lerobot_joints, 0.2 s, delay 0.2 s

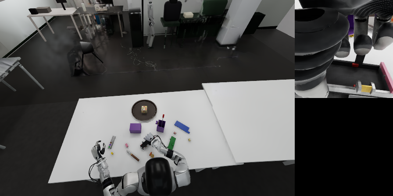R joints -30 -19 55 -5 -65 23 44, 297 32 22, 1 1 -100, -79 -61 -2, 39, tips -8 -76 133, -9 -128 132, 4 -79 86, 19 -84 84, 33 -87 74. L joints 26 37 27 -2 4 -9 17, 263 378 167, 93 -24 -29, 37 72 58, 22, tips -11 78 134, -13 113 133, -1 79 85, 14 83 83, 28 83 77. Camera -73 42 1062, 64 -2 -77, -6 -100 -2
{"right_j1.pos": -29.7, "right_j2.pos": -19.2, "right_j3.pos": 55.1, "right_j4.pos": -4.6, "right_j5.pos": -65.2, "right_j6.pos": 23.0, "right_j7.pos": 44.2, "right_grip.pos": 46, "right_thumb_x.pos": -8.4, "right_thumb_y.pos": -75.7, "right_thumb_z.pos": 132.6, "right_index_x.pos": -9.2, "right_index_y.pos": -127.6, "right_index_z.pos": 131.8, "right_middle_x.pos": 3.8, "right_middle_y.pos": -79.4, "right_middle_z.pos": 86.0, "right_ring_x.pos": 18.6, "right_ring_y.pos": -83.6, "right_ring_z.pos": 83.8, "right_little_x.pos": 33.3, "right_little_y.pos": -87.4, "right_little_z.pos": 73.7, "left_j1.pos": 25.6, "left_j2.pos": 36.8, "left_j3.pos": 26.7, "left_j4.pos": -2.4, "left_j5.pos": 4.0, "left_j6.pos": -9.1, "left_j7.pos": 17.0, "left_grip.pos": 25, "left_thumb_x.pos": -11.1, "left_thumb_y.pos": 78.1, "left_thumb_z.pos": 133.9, "left_index_x.pos": -13.1, "left_index_y.pos": 113.0, "left_index_z.pos": 133.2, "left_middle_x.pos": -1.0, "left_middle_y.pos": 79.2, "left_middle_z.pos": 85.1, "left_ring_x.pos": 13.9, "left_ring_y.pos": 82.6, "left_ring_z.pos": 83.2, "left_little_x.pos": 28.3, "left_little_y.pos": 82.8, "left_little_z.pos": 76.7}

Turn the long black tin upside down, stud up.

{"right_j1.pos": -31.1, "right_j2.pos": -19.3, "right_j3.pos": 54.3, "right_j4.pos": -7.9, "right_j5.pos": -65.5, "right_j6.pos": 23.8, "right_j7.pos": 48.5, "right_grip.pos": 0, "right_thumb_x.pos": -8.5, "right_thumb_y.pos": -75.3, "right_thumb_z.pos": 132.7, "right_index_x.pos": -9.1, "right_index_y.pos": -127.2, "right_index_z.pos": 131.8, "right_middle_x.pos": 3.8, "right_middle_y.pos": -79.4, "right_middle_z.pos": 86.0, "right_ring_x.pos": 18.6, "right_ring_y.pos": -83.6, "right_ring_z.pos": 83.9, "right_little_x.pos": 33.3, "right_little_y.pos": -87.4, "right_little_z.pos": 73.7, "left_j1.pos": 25.6, "left_j2.pos": 36.8, "left_j3.pos": 26.7, "left_j4.pos": -2.4, "left_j5.pos": 4.0, "left_j6.pos": -9.1, "left_j7.pos": 17.0, "left_grip.pos": 24, "left_thumb_x.pos": -11.1, "left_thumb_y.pos": 78.0, "left_thumb_z.pos": 133.9, "left_index_x.pos": -13.1, "left_index_y.pos": 113.0, "left_index_z.pos": 133.2, "left_middle_x.pos": -1.0, "left_middle_y.pos": 79.2, "left_middle_z.pos": 85.1, "left_ring_x.pos": 13.9, "left_ring_y.pos": 82.6, "left_ring_z.pos": 83.3, "left_little_x.pos": 28.3, "left_little_y.pos": 82.8, "left_little_z.pos": 76.7}
